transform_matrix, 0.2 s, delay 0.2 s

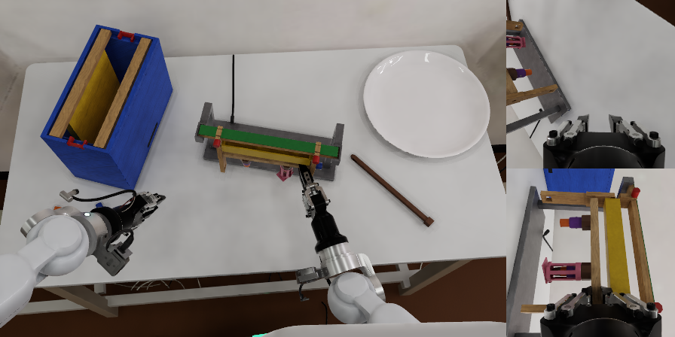R 533 -84 137, 95 29 7, -8 2 100, 14. L 468 223 91, 51 -36 -78, -49 62 -61, 32. Camera 108 26 1081, 40 -1 -91, -2 -100 0
right matrix: -0.286 -0.080 0.955 0.533 0.957 0.017 0.289 -0.084 -0.039 0.997 0.071 0.137; gripper: 0.014
left matrix: -0.706 -0.491 0.510 0.468 -0.694 0.623 -0.361 0.223 -0.141 -0.609 -0.780 0.091; gripper: 0.032

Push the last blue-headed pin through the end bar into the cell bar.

right matrix: -0.287 -0.080 0.955 0.533 0.957 0.019 0.289 -0.084 -0.041 0.997 0.071 0.137; gripper: 0.000
left matrix: -0.749 -0.523 0.406 0.469 -0.649 0.702 -0.293 0.264 -0.132 -0.483 -0.866 0.089
